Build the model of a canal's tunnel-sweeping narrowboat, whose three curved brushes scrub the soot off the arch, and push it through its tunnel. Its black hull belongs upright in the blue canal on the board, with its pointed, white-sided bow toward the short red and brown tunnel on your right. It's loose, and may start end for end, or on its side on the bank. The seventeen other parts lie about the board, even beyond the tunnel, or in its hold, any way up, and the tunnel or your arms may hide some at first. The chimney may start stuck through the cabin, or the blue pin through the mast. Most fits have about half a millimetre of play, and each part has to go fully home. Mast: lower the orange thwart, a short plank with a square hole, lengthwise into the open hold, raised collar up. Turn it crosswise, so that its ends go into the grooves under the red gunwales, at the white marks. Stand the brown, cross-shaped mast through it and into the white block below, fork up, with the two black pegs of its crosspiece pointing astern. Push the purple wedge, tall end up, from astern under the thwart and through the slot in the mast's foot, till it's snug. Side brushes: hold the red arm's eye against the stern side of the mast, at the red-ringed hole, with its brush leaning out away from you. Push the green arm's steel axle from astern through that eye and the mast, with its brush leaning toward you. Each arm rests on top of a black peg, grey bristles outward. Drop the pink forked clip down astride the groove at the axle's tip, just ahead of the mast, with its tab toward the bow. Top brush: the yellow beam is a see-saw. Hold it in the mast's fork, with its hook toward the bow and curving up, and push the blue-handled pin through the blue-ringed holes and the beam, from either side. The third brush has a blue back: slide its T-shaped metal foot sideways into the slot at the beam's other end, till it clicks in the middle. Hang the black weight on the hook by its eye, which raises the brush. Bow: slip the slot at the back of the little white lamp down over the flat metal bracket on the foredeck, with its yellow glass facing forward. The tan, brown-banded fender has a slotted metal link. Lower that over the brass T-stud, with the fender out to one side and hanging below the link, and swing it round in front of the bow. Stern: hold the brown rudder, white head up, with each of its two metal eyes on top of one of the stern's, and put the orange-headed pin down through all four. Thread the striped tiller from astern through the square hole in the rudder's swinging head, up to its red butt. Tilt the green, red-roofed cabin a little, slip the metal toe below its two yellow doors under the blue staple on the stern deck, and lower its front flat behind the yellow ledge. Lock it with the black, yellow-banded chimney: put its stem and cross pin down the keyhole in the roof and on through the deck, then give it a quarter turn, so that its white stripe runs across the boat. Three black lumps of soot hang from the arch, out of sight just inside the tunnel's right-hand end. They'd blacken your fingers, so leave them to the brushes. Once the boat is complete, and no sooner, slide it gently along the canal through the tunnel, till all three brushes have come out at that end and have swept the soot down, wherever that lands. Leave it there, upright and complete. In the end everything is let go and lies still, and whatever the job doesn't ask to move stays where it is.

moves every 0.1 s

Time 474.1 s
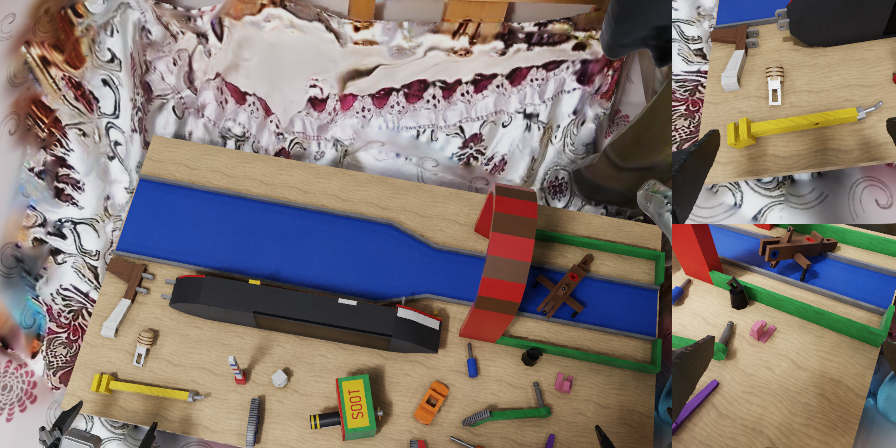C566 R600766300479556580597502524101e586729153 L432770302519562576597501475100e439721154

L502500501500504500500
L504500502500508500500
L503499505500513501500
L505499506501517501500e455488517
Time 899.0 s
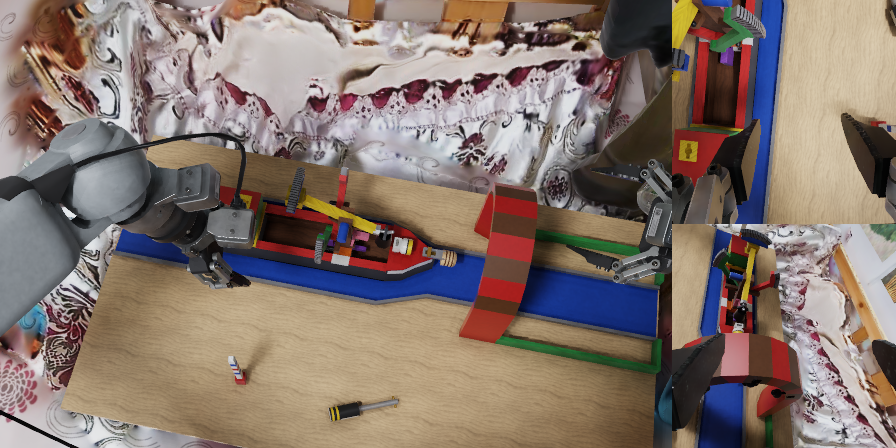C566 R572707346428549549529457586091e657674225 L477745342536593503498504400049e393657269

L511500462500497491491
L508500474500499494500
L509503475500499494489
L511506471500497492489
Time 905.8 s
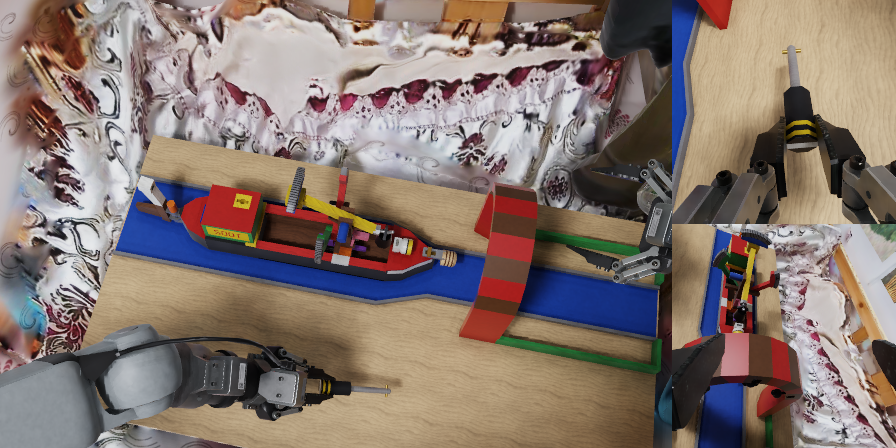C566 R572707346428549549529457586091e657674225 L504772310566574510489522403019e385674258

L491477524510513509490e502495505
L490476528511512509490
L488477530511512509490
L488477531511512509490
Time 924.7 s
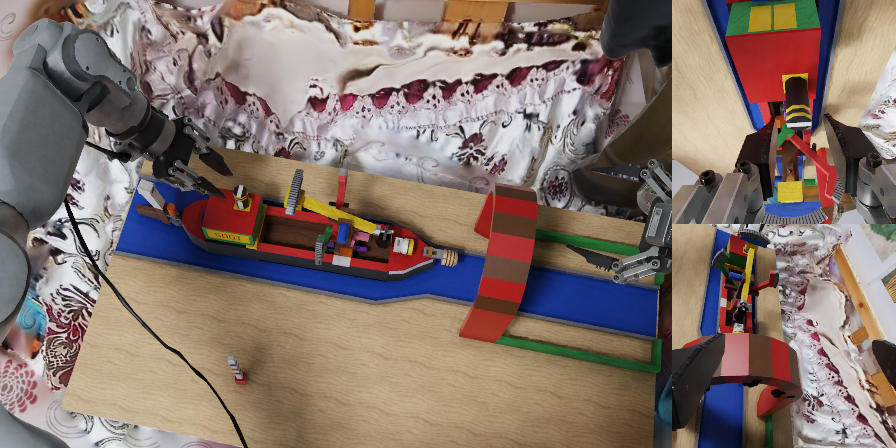C566 R572707346428549549529457586091e657674225 L466755376558580488518501598031e421663299

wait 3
L500500499500497496500
L500500498501494493500
L498501495502490490500
L501499492502487487500
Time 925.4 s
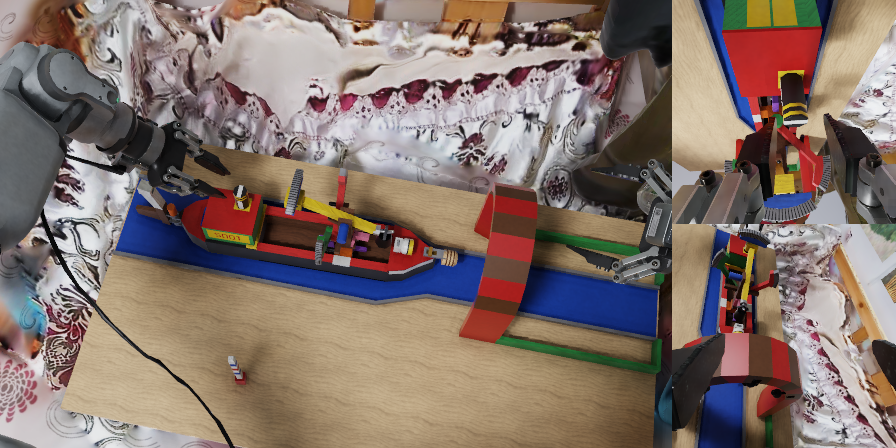C566 R572707346428549549529457586091e657674225 L466755376568573498507496600031e414663294

L501499490501486486500
L502500489501487487500
L502500489500486487500
L502499489500486487500
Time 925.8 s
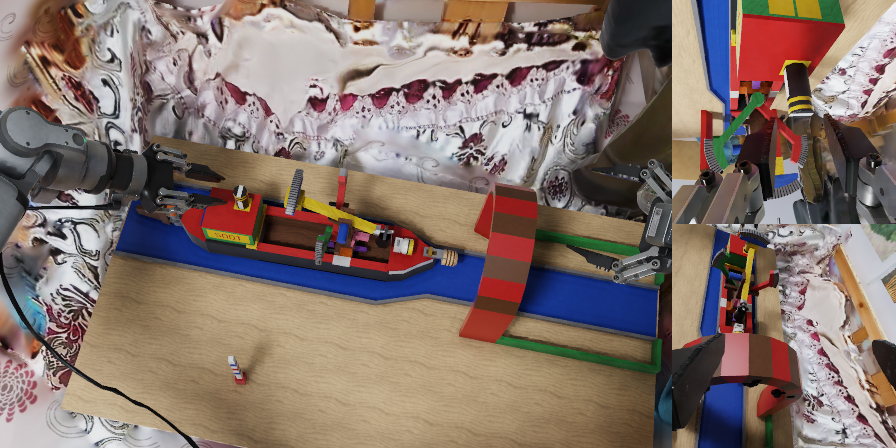C566 R572707346428549549529457586091e657674225 L466754373579559516484495599031e401665282

L501501488500485488500
L501502488499485488500
L501502486498485489500
L501503487497485489500
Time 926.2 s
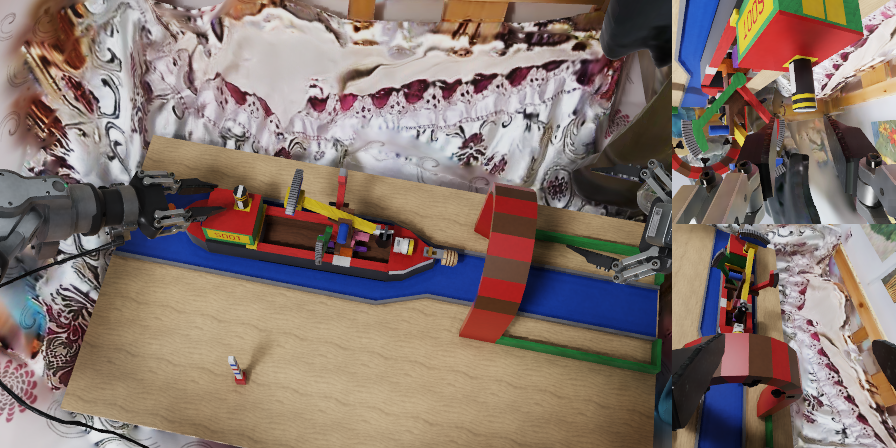C566 R572707346428549549529457586091e657674225 L465754371582546535461499592031e391668269

L501503486497485489500
L500505486496484490500
L500504485495484490500
L501505484495485490500
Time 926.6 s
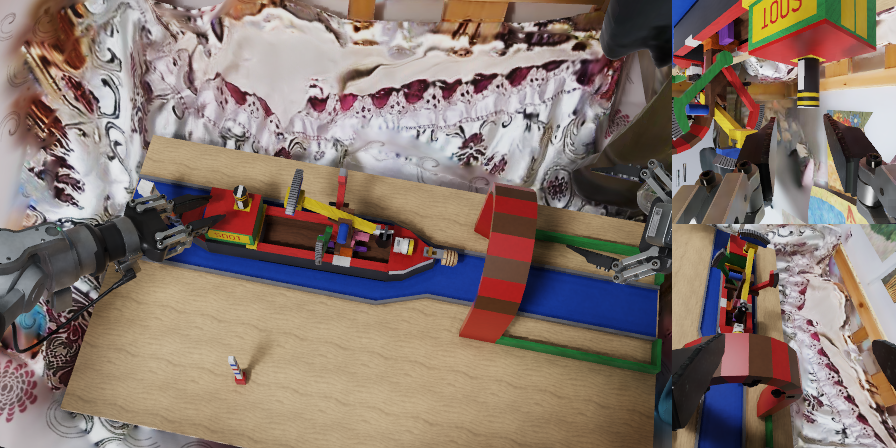C566 R572707346428549549529457586091e657674225 L464754368577536553441510580031e385671258

L500506484495484491500
L500506484494484491500e489511471
L501505483493485491500
L501504486493484491500
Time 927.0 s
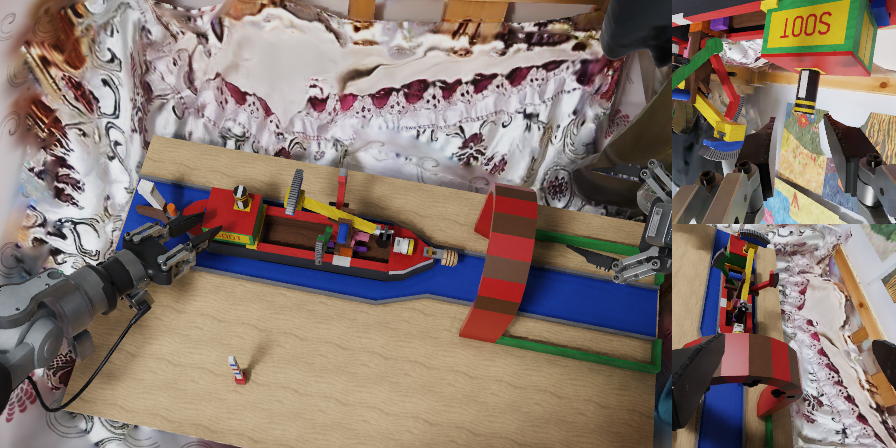C566 R572707346428549549529457586091e657674225 L462756363566531568425524562031e381675247

L501504486492484492500
L501504484492485492500
L501505484491485492500
L500506484491485492500
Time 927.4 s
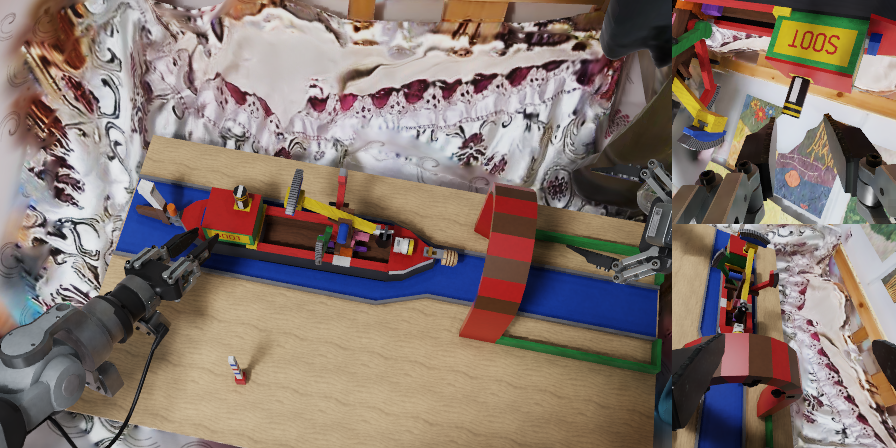C566 R572707346428549549529457586091e657674225 L461757359552533579416539539031e380676240

L501506484490486493500
L500507484489486493500
L501505484489486492500
L501504485490486493500
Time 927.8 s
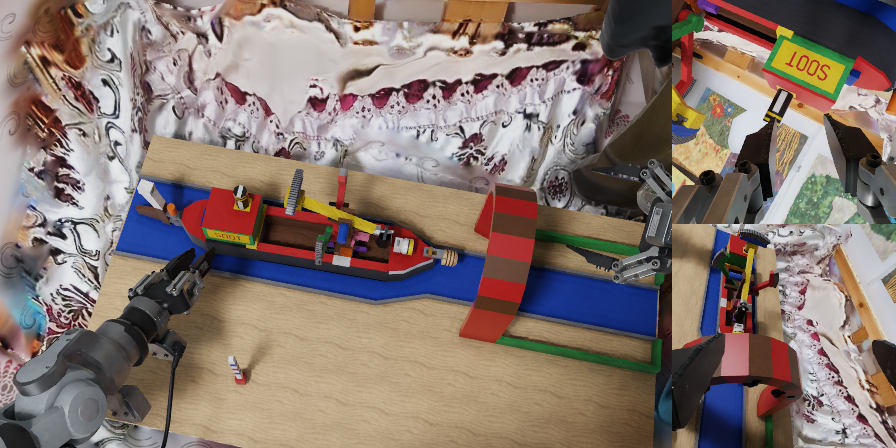C566 R572707346428549549529457586091e657674225 L459759354538541583415552513031e379676235

L501504485489487493500
L501504485488488493500
L499503487488488493500
L500502488488488493500
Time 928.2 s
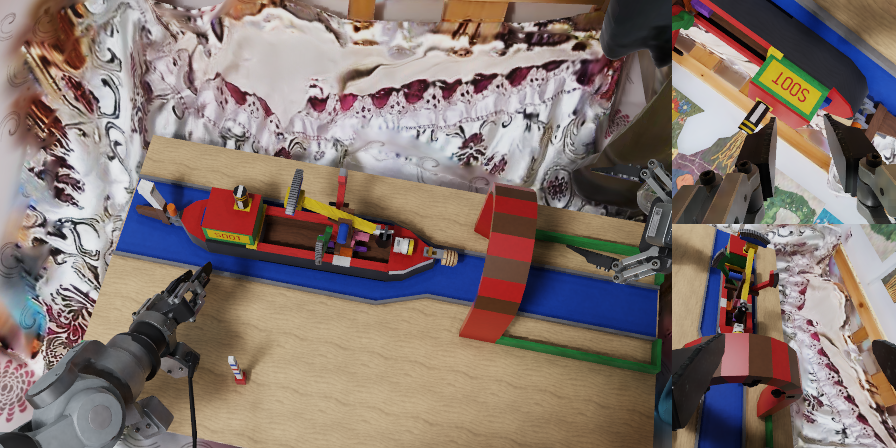C566 R572707346428549549529457586091e657674225 L458762349526552581421560487031e379677233

L499503488488488493496
L500502488487489493500
L499503488487489493500
L499502490487490493500
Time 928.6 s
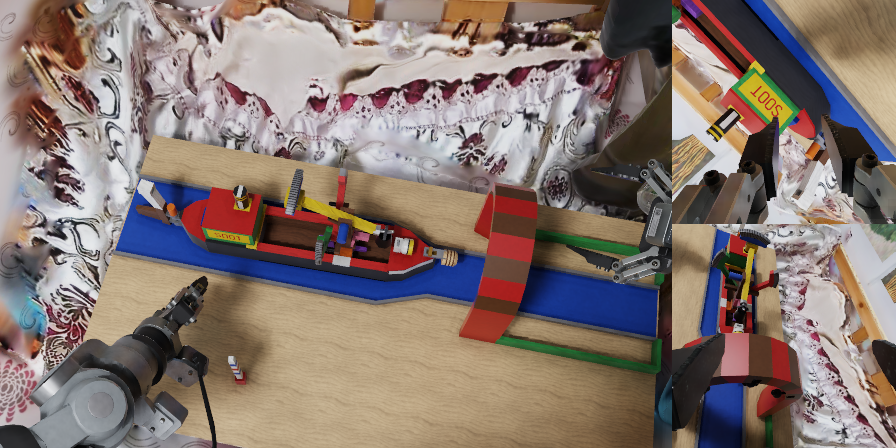C566 R572707346428549549529457586091e657674225 L457765343519565573433563461028e379676233

L499504489486490493500
L499503490486491492500
L499503490486492492500
L496504491486491493500
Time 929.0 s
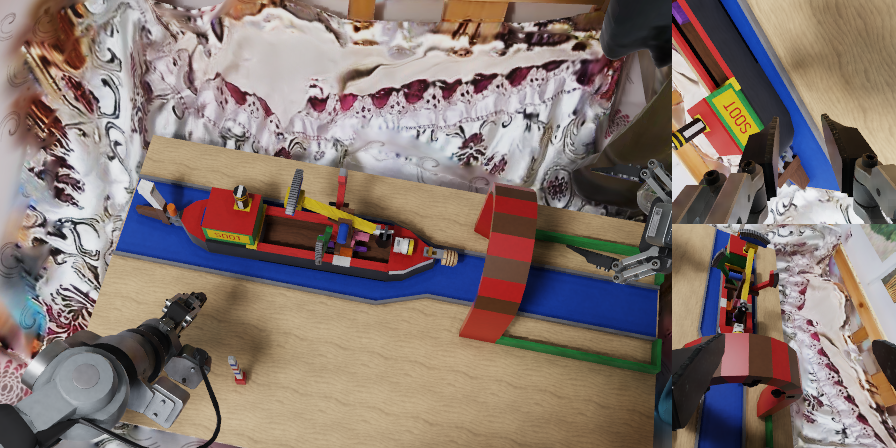C566 R572707346428549549529457586091e657674225 L456767337519578560447559439028e379676233

L496504492486492492500
L497505492486493491500e500503501
L495505492486493491500
L496508490485493491500
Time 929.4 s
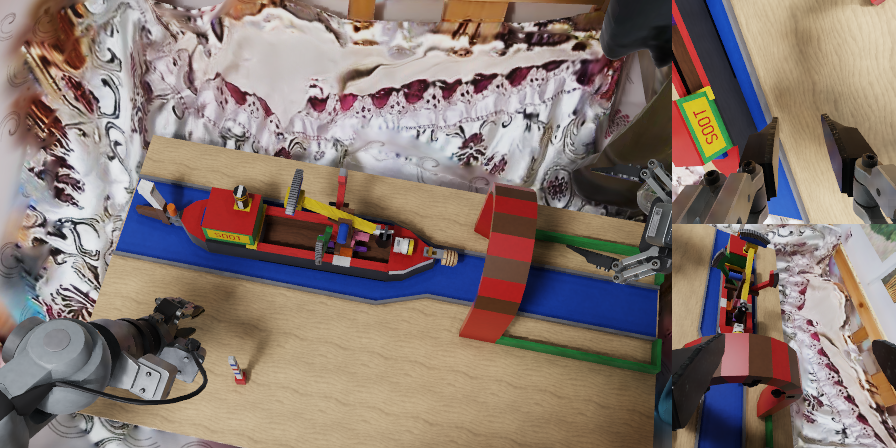C566 R572707346428549549529457586091e657674225 L456769333526586544462551423028e379676234

L496508490485494491500
L496508491485495490500
L496508492485495490500
L496509492485495490500
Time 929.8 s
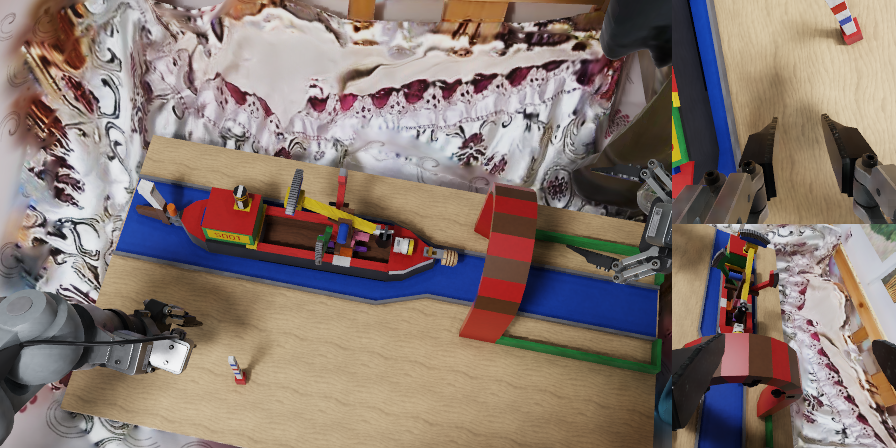C566 R572707346428549549529457586091e657674225 L456772328537589527475537411028e379676236

L497510491485496489500
L497511491485497488500
L497513490486498487500
L497513490486498487500e502508512
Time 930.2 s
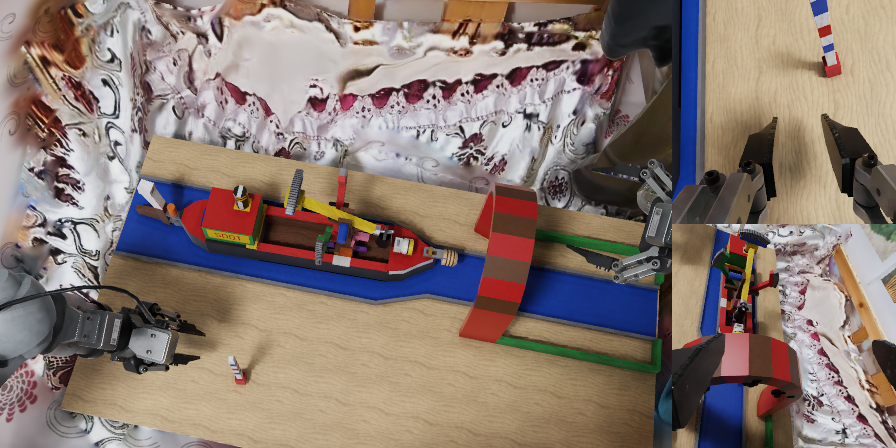C566 R572707346428549549529457586091e657674225 L458775323554583511483523404028e380677241

L497515490486498487500e503510514
L499513493487498486500
L499514492488499486500
L500515492489500485500
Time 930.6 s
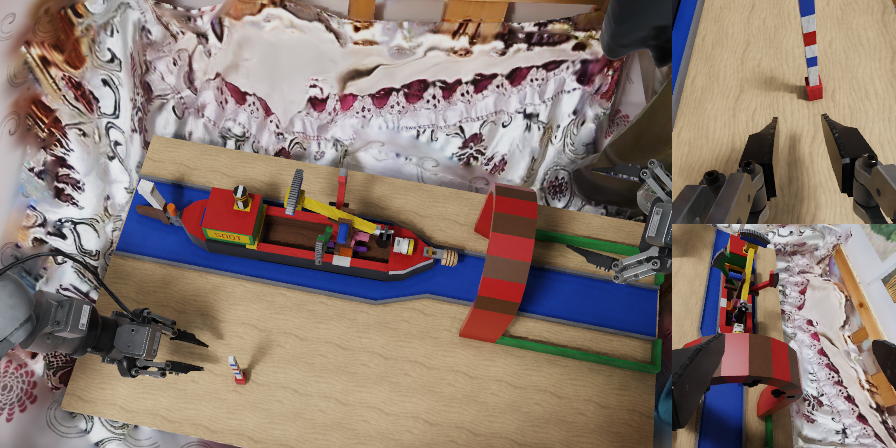C566 R572707346428549549529457586091e657674225 L459777320572569498488510401028e381680248

L501516491489500484500
L501517493490500485500
L498514495494500492500
L499513496496500493500e505517509
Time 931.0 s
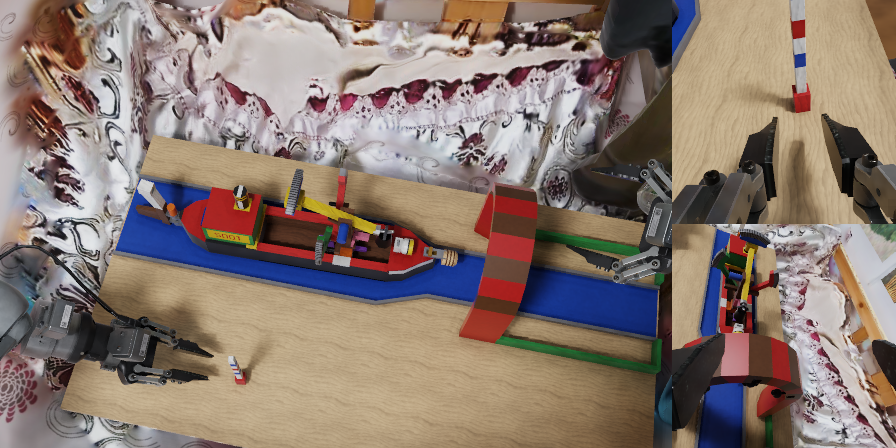C566 R572707346428549549529457586091e657674225 L461781318584554491488502401028e385686256

L503508497497500490500e506521509
L504510496496500491500
L502508498497500494500
L503507499498501495500
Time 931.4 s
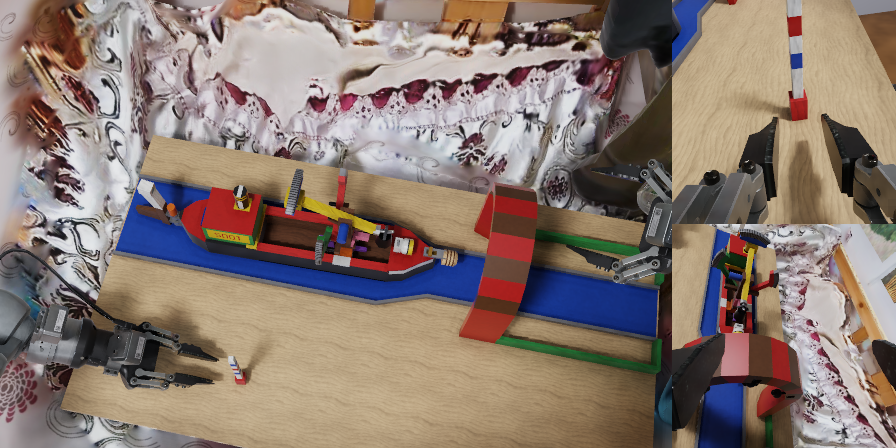C566 R572707346428549549529457586091e657674225 L462783317590543489488500401028e387692259

L504506499499500495500
L504506498499500496500e504516500
L503505498499500497500e502515498
L503503500
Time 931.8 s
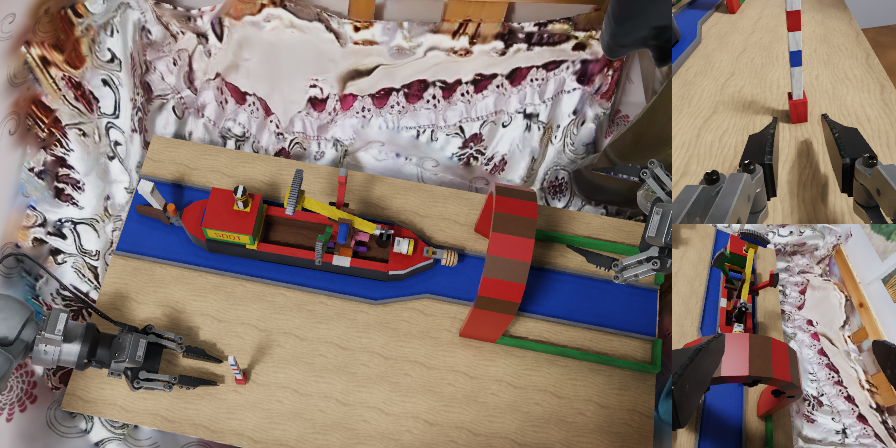C566 R572707346428549549529457586091e657674225 L464784317592538489488500401028e388697260

L501502500
hold
hold
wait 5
L504502498500498500500
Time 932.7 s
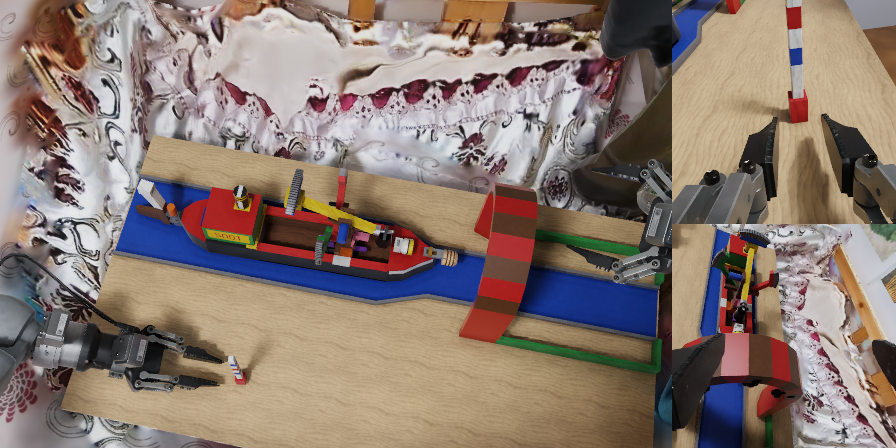C566 R572707346428549549529457586091e657674225 L464785317592538489489500401028e388697260

L508504497499495500500
L511505494499496500500
L511505494
L510503496499499500500e498507492
